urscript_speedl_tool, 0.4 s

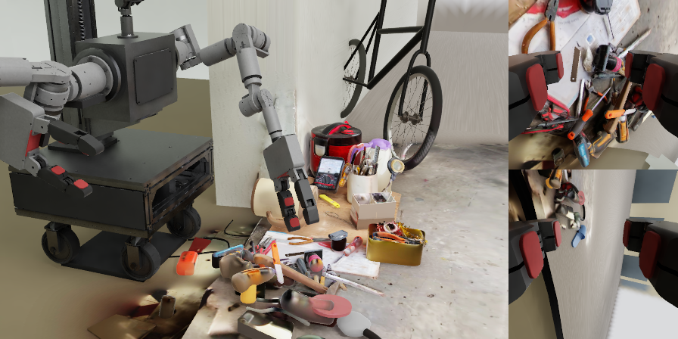R -423 493 1345, 88 36 -29, 35 -93 -11, 106. L 160 798 1672, 27 83 -49, 35 -56 -75, 106. Camera 904, 0 34 94, 100 0 0

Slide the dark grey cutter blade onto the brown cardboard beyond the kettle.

speedl(in_tool([0.000, 0.000, 0.000, 0.00, 0.00, 0.00]), a=5) # right
rq_move(0) # right
speedl(in_tool([-0.010, 0.004, -0.001, 0.00, 0.00, 0.00]), a=5) # left
rq_move(0) # left
